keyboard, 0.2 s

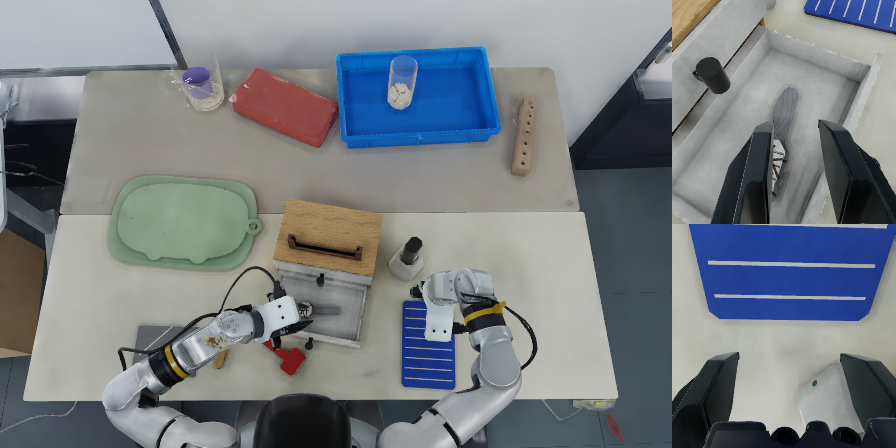R 188 1044 242, 1 98 17, -100 0 6, 59. L -63 992 190, 76 59 27, 30 5 -95, 23. Camera 1085, -1 94 35, 100 1 0

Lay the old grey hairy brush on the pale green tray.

L> a2 f5 w8 k3 e6 j5 x1
